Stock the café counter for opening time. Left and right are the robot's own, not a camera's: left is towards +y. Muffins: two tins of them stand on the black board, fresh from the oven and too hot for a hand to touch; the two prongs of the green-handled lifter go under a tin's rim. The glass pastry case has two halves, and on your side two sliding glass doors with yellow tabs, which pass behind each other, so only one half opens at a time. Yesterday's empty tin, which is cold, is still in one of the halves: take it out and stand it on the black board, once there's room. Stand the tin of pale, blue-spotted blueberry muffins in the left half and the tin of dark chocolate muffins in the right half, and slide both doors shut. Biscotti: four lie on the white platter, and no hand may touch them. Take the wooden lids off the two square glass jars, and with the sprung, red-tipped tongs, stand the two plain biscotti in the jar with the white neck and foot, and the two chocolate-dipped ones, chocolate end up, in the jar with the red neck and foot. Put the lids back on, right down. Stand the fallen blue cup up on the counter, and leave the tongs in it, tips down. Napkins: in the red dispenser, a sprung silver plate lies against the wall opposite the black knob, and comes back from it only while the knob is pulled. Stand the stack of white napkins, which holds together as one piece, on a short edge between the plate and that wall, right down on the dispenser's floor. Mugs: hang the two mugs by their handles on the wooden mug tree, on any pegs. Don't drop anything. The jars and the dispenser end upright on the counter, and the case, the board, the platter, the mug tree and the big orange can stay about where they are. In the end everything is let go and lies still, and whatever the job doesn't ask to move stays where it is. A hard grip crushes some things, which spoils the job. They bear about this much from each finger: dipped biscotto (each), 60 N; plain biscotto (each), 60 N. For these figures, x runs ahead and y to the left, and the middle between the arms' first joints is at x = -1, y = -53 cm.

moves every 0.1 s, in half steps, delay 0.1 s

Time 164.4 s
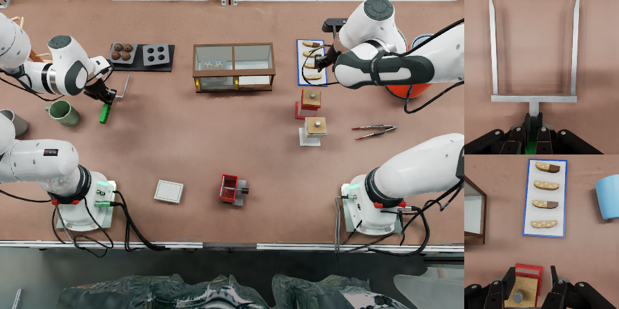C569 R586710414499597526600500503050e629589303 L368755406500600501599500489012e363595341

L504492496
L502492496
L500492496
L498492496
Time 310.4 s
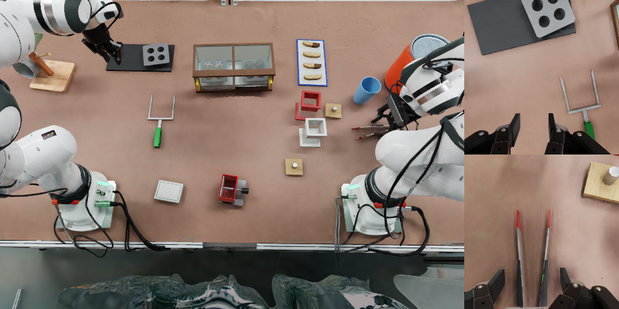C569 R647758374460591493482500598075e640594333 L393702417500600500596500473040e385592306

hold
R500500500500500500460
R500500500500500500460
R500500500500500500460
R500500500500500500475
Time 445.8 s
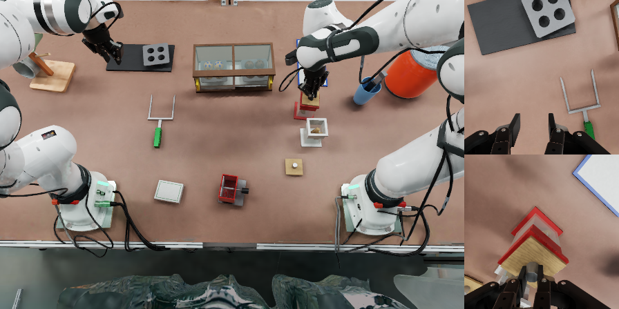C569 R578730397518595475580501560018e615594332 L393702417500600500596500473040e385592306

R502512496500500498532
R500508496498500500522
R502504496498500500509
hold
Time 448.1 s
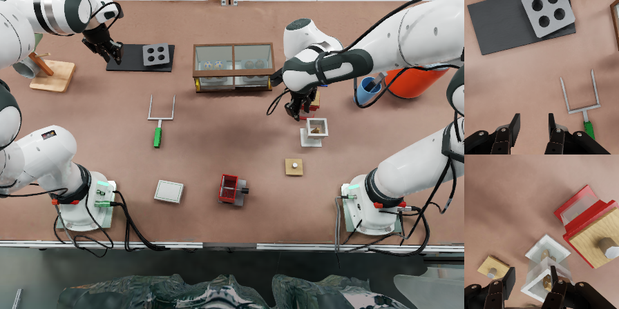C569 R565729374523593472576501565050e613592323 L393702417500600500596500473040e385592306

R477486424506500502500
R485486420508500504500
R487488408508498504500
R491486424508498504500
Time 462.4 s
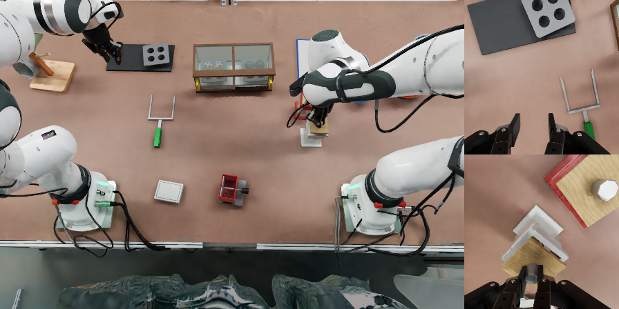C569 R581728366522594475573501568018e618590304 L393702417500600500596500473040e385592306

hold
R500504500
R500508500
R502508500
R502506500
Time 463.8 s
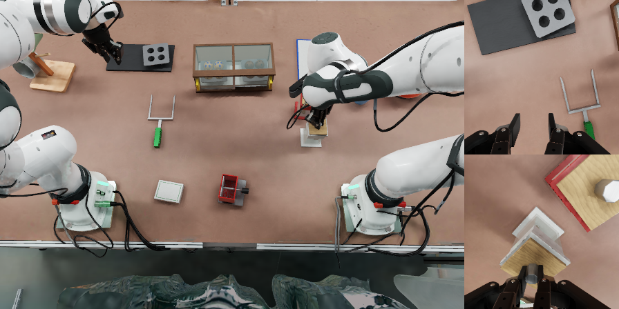C569 R581731366521594475574502567018e618590306 L393702417500600500596500473040e385592306

R504510502
R504510502
R504510502
R504510502
R504510502
R504510502
R504510502
R504510502 L500500500500500500540
R504510502 L500500500500500500540
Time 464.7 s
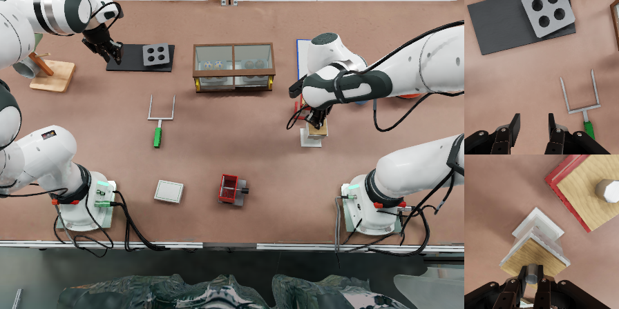C569 R581731366521594475574501567019e618590307 L393702417500600500596500473041e385592306

R504510500 L500500500500500500540
R504510500 L500500500500500500533
R504510500 L500500500500500500520
R504510502 L500500500500500500507
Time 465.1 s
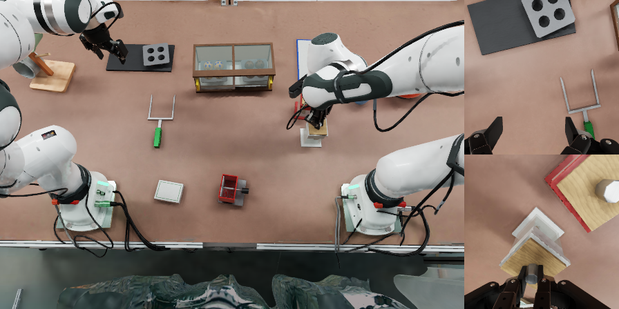C569 R581731366521594475574501567018e618590307 L393702417500600500596500473085e385592306

R504510502
R504510502
R504510502
R504510502
R504510502
R504510502
R504510502
R504510502
R504510502
R504510502
R504510502
R504510502
R504510502
R504510502
R504510502
R504510502 L502500498500502500500e500500498
R504510502 L510504494498508500500e496500502
R504510502 L522510486494520500500e492498506
R504510502 L536518476490532500500e486496512
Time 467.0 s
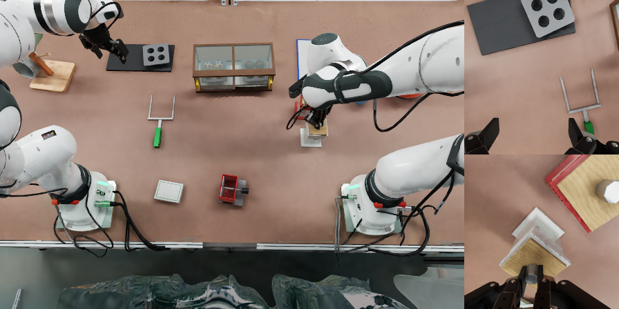C569 R581731366521594475574501567018e618590307 L393702417500600499596500472089e385592306

R504510502 L552528467486546500500e480494520
R504510502 L563538457482558500500e474492532
R504510502 L573548449478570500500e467490544
R504510500 L583554441474580498500e461488558
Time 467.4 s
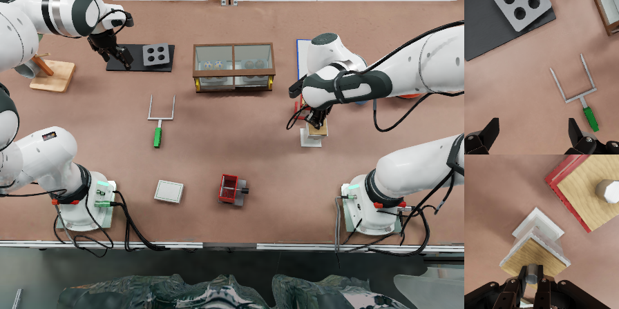C569 R581731366521594475574501567018e618590307 L400705411497600493585499448089e384592306

R504510502 L589556433470588496500e459490568
R504510502 L595556425466596494500e459492578
R504510502 L597554417462604494500e461494588
R504510502 L599552409460612492500e463498596
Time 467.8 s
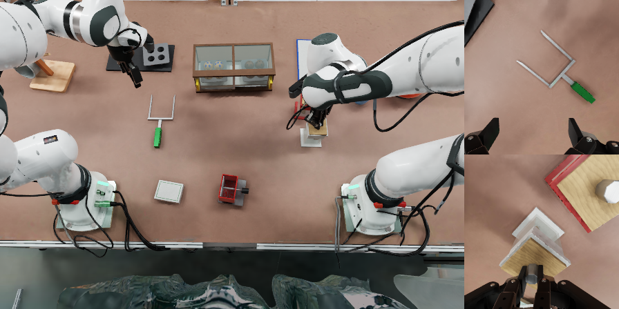C569 R581731366521594475574501567018e618590307 L410712400492598483558491419089e381591310

R504510502 L599552403458618491500e467502602
R504510502 L597550395454622489500e475508606
R504510500 L591550389450626489500e483514612
R504510500 L583550385448628487500e493520614
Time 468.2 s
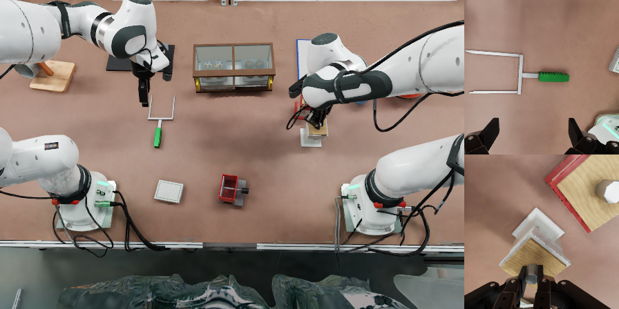C569 R581731366521594475574501567018e618590307 L424719382478593471494469405089e377591321

R504510500 L579548383446630487500e503526616
R504510500 L575544381442632485500e509532616
R504510500 L571538379440632487500e519538616
R504510500 L565536379438632487500e529544612
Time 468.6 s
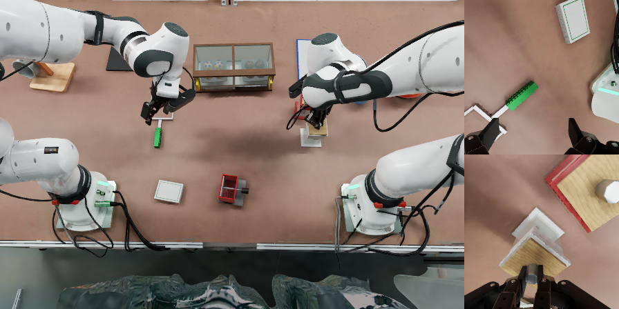C569 R581731366521594475574501567018e618590307 L432725364460586468437449441089e379594332

R504510500 L561536379438630487500e537550608
R504510500 L555534379436628489500e545554601
R504510500 L549534383434624491500e553560595
R504510500 L545532385434620493500e561564589
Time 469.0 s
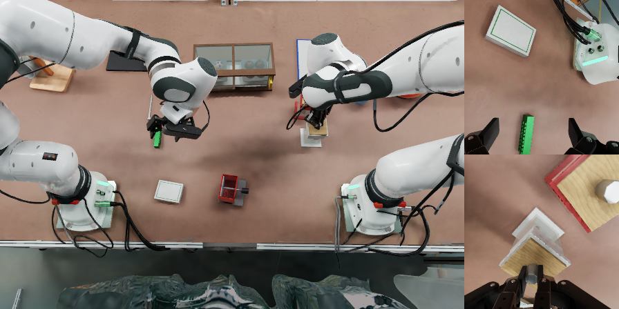C569 R581731366521594475574501567018e618590307 L437728348446580474417444499089e383598342

R504510500 L543530389436616495500e565568581
R504510500 L539530394436610497500e569570573
R504510500 L537528398438606499500e571572565
R504510500 L533526402440600501500e571572557
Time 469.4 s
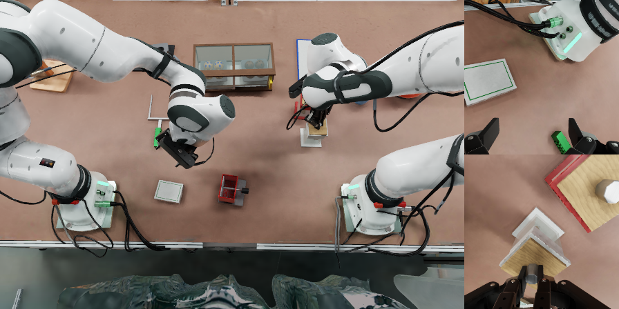C569 R581731366521594475574501567018e618590307 L440733332434574489440456567089e393605350

R504510500 L531526406442594501500e571572549
R504510500 L529524410446586503500e568572541
R504510500 L525522418450578505500e564568533
R504510500 L523520424454570505500e560566527
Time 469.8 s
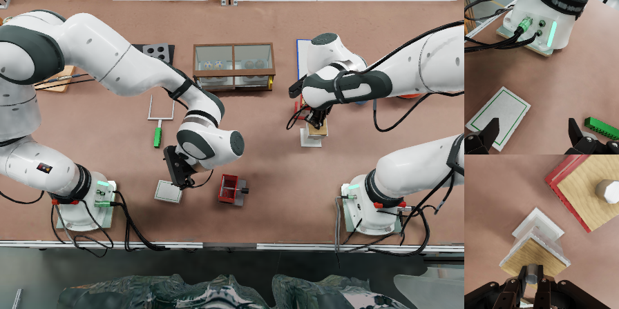C569 R581731366521594475574501567018e618590307 L441736320430571503479476595089e402613354

R504510500 L523520430458562505500e554562523
R504510500 L521518438464554502500e548556519
R504510500 L519514446470544502500e540550518
R504510500 L517510454474534502500e532542516
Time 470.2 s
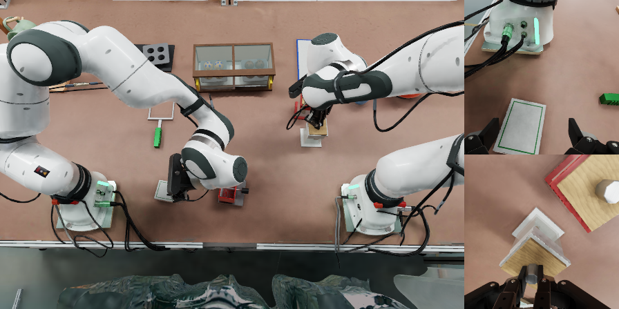C569 R581731366521594475574501567018e618590307 L442738313429570511505490599089e407618355

R504510500 L518508464480524500500e524536514
R504510500 L518506474486514500500e518528514
R504510500 L518504480490508498500
R504510500 L516502482492506498500
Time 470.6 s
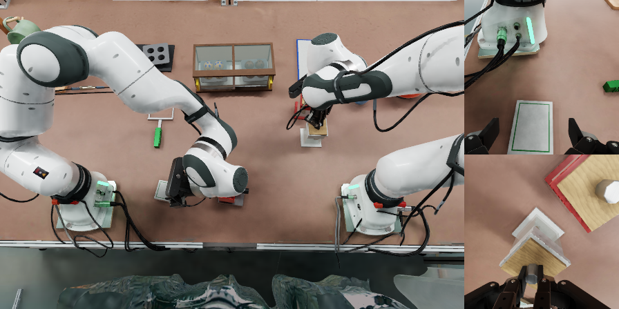C569 R581731366521594475574501567018e618590307 L442739311429570513516497599089e410620355

R504510500 L516502482494504498500
R504510500 L516502482494504498500
R504510500 L514502482494504498500
R504510500 L508502486
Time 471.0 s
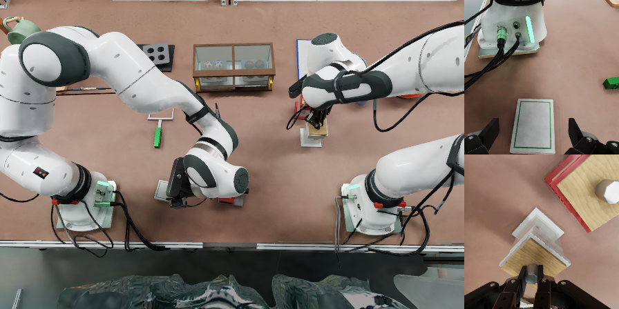C569 R581731366521594475574501567018e618590307 L444739309430570513518499598089e411622356

R504510500 L504502492
R504510500
R504510500
R504510500
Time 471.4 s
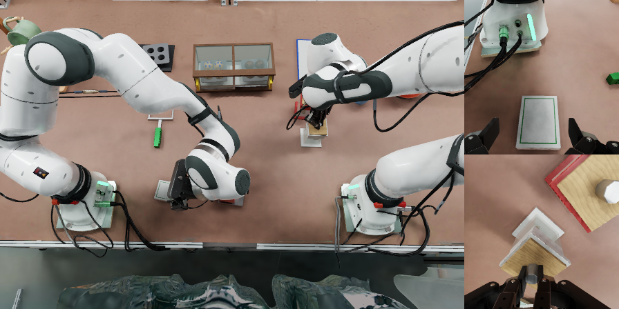C569 R581731366521594475574501567018e618590307 L444739308430571512519501598089e411623357

R504510500
R504510500
R504510500
R504510500
R504510500
R504510500
R504510500
R504510500
R504510500
R504510500
R504510500
R504510500
R504510500
R504510500
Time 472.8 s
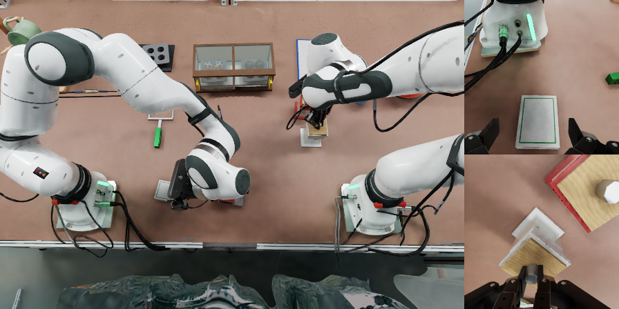C569 R581731366521594475574501567018e618590307 L445739308430571513519500598089e411623357

R504510500
R504510500 L496502498
R504510500 L496502498
R504510500 L496502498
R504510500 L496514498
R504510500 L498524498
R504510500 L500536498
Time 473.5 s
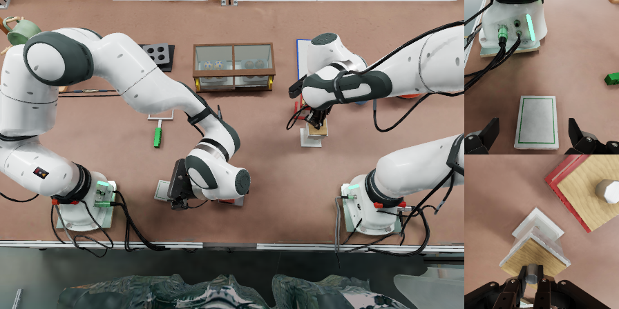C569 R581731366521594475574501567018e618590307 L444739309430570513519500598089e411623357

R504510500 L504544498e518550528
R504510500 L506550492e522560534
R504510500 L506554484
R504510500 L504556480494496502500
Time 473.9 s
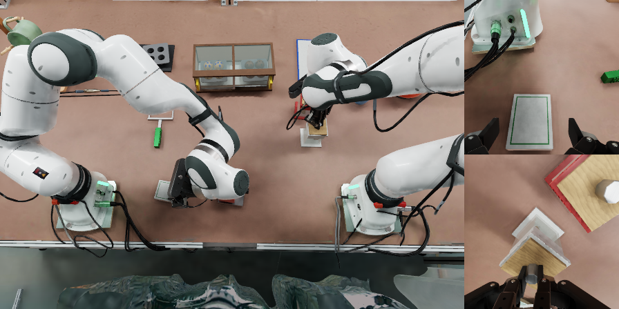C569 R581731366521594475574501567018e618590307 L444742311431571516520498598089e412625358

R504510500 L506558480494496502500
R504510500 L510558482496496500500e526574532
R504510500 L514558482e526574530
R504510500 L514544478496496500500
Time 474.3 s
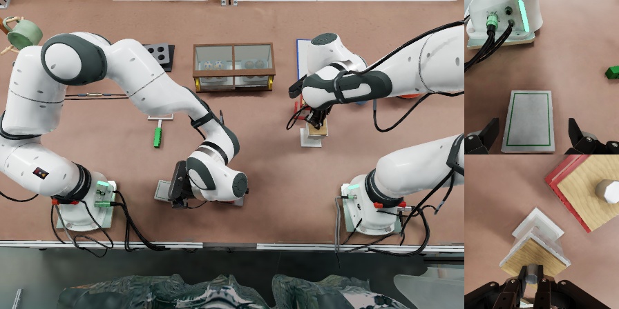C569 R581731366521594475574501567018e618590307 L443748311431571516521498598089e414630361

R504510500 L514532478494496502500
R504510500 L514524482494496502500
R504510500 L514518486496496502500
R504510500 L512514488
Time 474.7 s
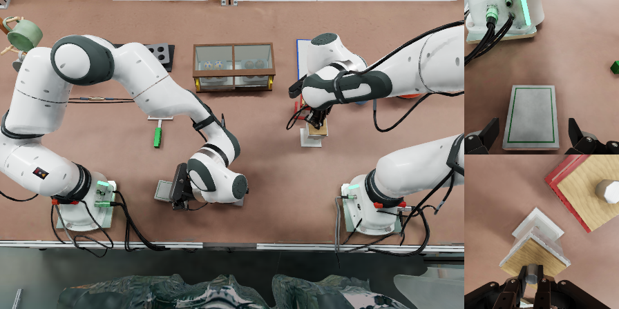C569 R581731366521594475574501567018e618590307 L444751310431571515520499598089e415634363

R504510500 L512514488
R504510500 L508514488
R504510500 L506512490
R504510500 L502508492
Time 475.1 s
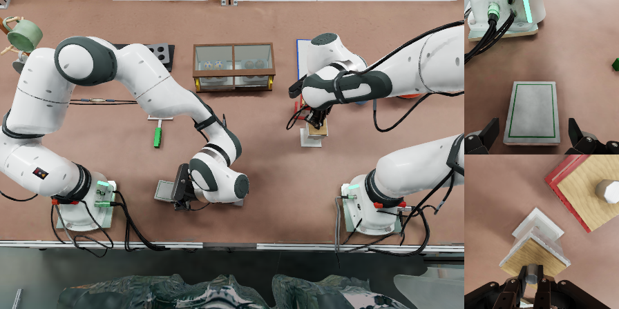C569 R581731366521594475574501567018e618590307 L445752309431571514519500598089e416636363

R504510500 L500502496
R504510500 L500506500
R504510500 L500512504
R504510500 L500516506
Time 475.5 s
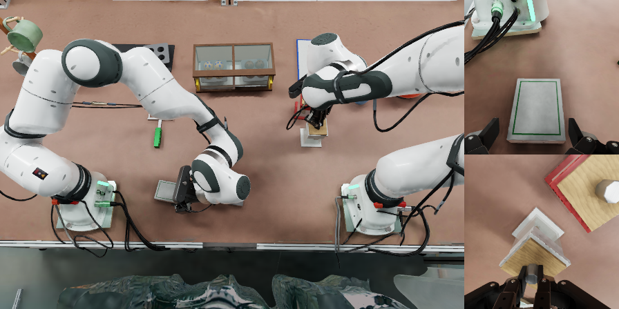C569 R581731366521594475574501567018e618590307 L445754308430570513518501598089e417639364

R504510500 L500518502
R504510500 L502518500e502520510
R504510500 L502518498e500524512
R504510500 L502520496
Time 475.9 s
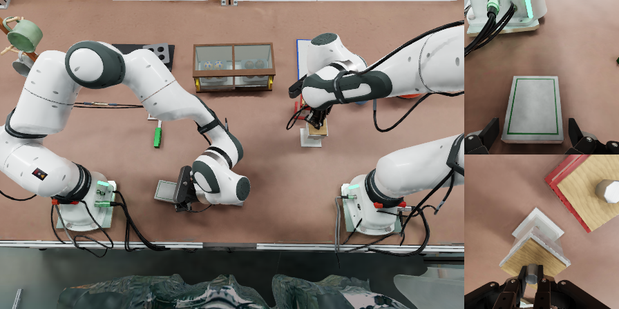C569 R581731366521594475574501567018e618590307 L445756309430570514519500598089e418641364

R504510500 L500516496
R504510500 L498510498
R504510500
R504510500
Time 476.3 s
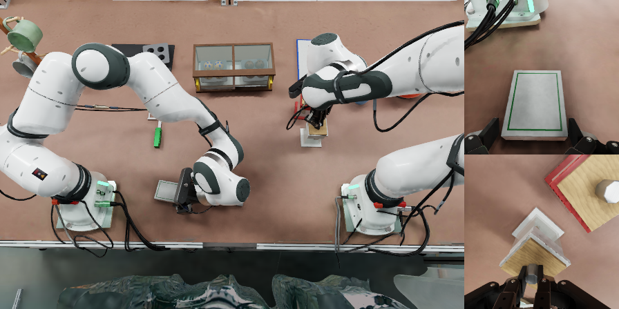C569 R581731366521594475574501567018e618590307 L445759308430570513519500598089e419644365

R504510500 L500494504
R504510500 L500494504
R504510500 L500494504
R504510500 L500494504
R504508500 L500494504
R504510500 L500494504
R504510500 L500494504
R504510500 L500494504
R504510500 L498496506
R504510500 L498496504
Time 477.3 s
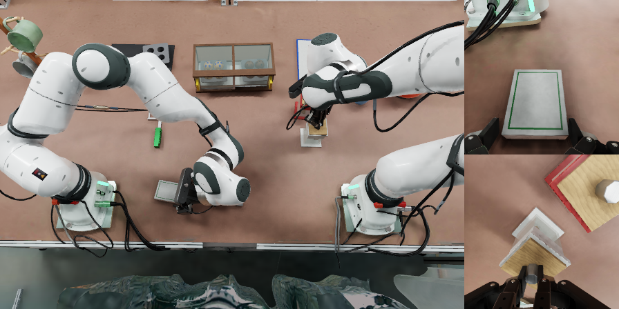C569 R581731366521594475574501567018e618590307 L445759308430570513518500598089e419644365

R504510500 L496498504
R504510500 L494500500
R504510500 L494500498
R504508500 L494500498
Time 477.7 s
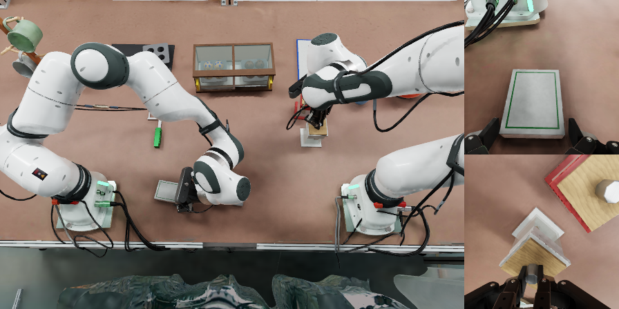C569 R581731366521594475574501567018e618590307 L446759309430571513518500598089e418644365

R504510500 L494500498
R504508500
R504508500
R504510500
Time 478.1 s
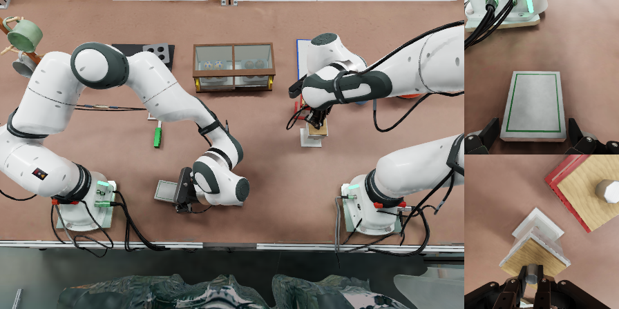C569 R581731366521594475574501567018e618590307 L445759309430570513519500598089e418644365

R504508500
R504510500
R504508500500498500532 L502500498500500500460
R504508500500498500532 L502502498498500500460
R504510500500498500532 L502502498498500500460
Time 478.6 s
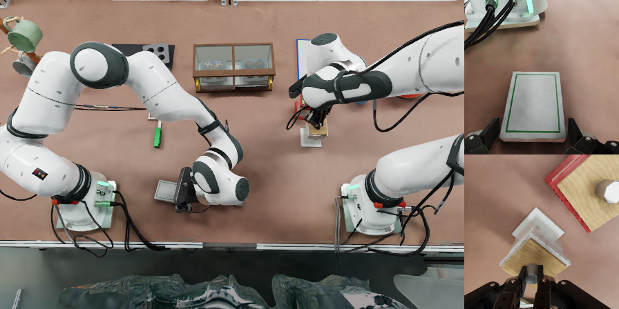C569 R581731366521595475574501567028e618590307 L445759309430570513519500598075e418643365

R506508500500498500522 L502502498500500500460
R506506500500498500509 L502502498500500500460
R506504500 L502502498500500500460
R506502500
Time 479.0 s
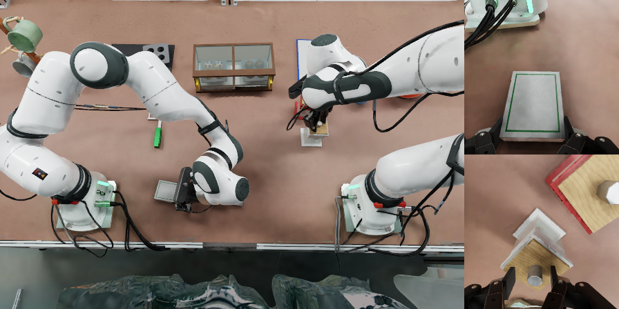C569 R581732366521595475574501567050e618590307 L445759309430570513519500598075e418643365

R506502500
R506502500
R506502500
R506502500
R506502500
R502458500 L506454500498500496490
R500412500 L510408500498500492490
R470412494494494508500 L524396502496498482490
R440418491492490518500 L528402512496498476490
R420438483490488524500 L524422520498498472490e426446529
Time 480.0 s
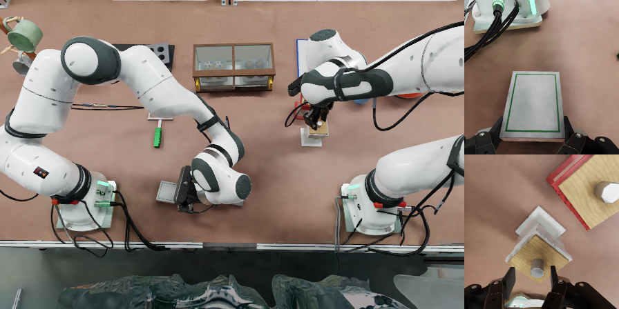C569 R579727366521594474574503568050e618590306 L450751307435575512519501598075e415639366

R410464471486486526500 L518444518496496472490e426462535
R406480461484486526500 L518460514494496470490
R399492457482486528500 L522470514494496468490
R422494467486488520500 L516480514496496476490
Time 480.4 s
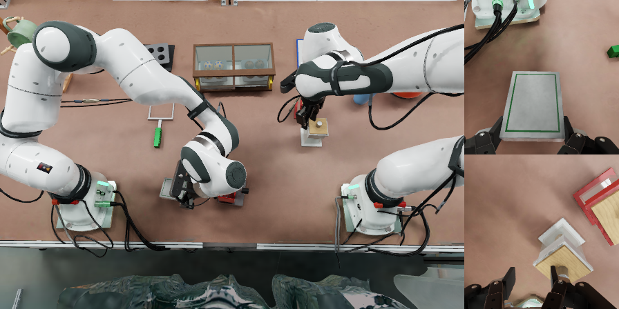C569 R566723362510595469569515571050e618590305 L455742307449586508518502598075e405632370

R420500467486488522500 L516478516498496474490
R414504461484488526500 L522474516498496470490
R401506453482486530500 L528468516498496466490e428496535
R422502463486488524500 L520472518500494474490e442500531
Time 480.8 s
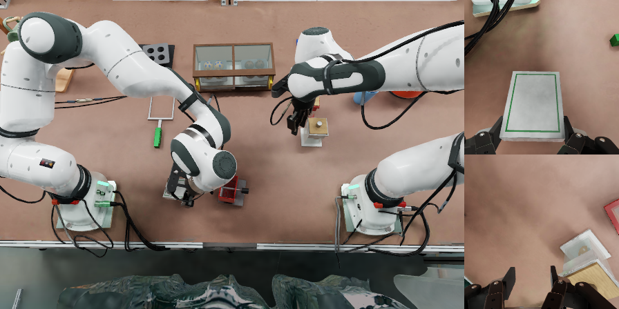C569 R556726357502593464564526573050e616590309 L458739307460592504518504598075e397630373

R425502455486486526500 L524470518500492472490
R423504447486486528500 L530472514498492468490
R417504437486486532500 L538468510496490464490
R423508425486484536500 L540462512494490462490
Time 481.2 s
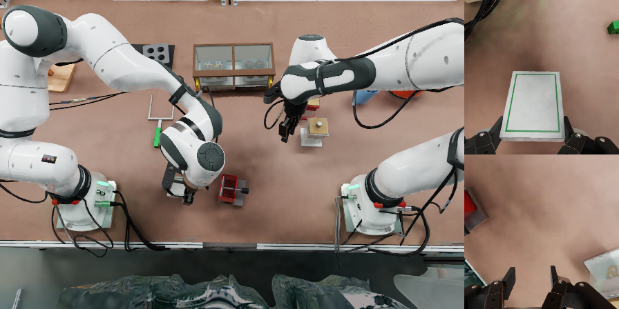C569 R548728351495591459557536573050e615590312 L461737308471596502519503598075e391629376

R433512415486484538500 L542458511492488460490
R447512419488484534500 L542460511492488462490
R453514417488486536500 L544458511490486460490
R453514415488486538500 L548456509487486458490
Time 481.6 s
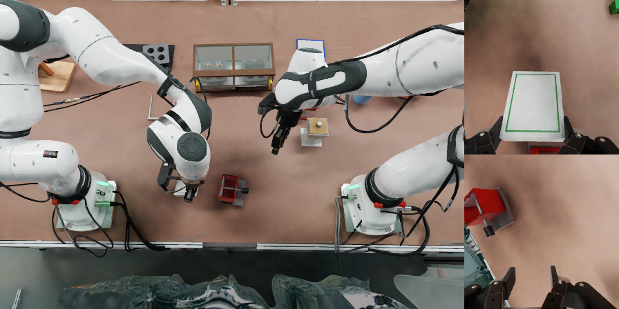C569 R539731340483586451546550573050e613591314 L466733309489599499519503598075e382628378

R459512422490486536500 L546456505488486460490
R455514423490486536500 L548452505485486458490
R449514421490486540500 L552448505485486456490
R451510431492488536500 L548450505486488462490
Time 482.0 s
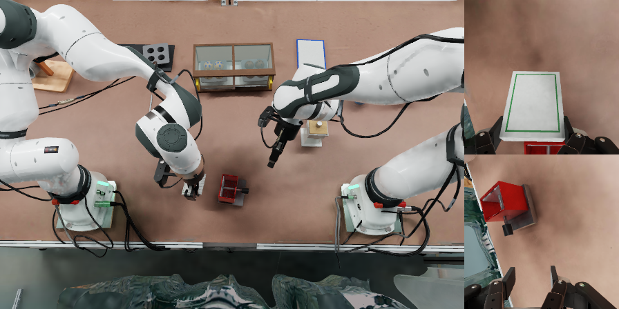C569 R533734327471578445531562572050e610591315 L473729310510599494518504598075e373629381

R443514435492488534500 L548448507486486462490
R431516439494488532500 L552446509484486460490
R427516443494490532500 L552446509484486460490
R421522447494492524500 L556440511481486456490
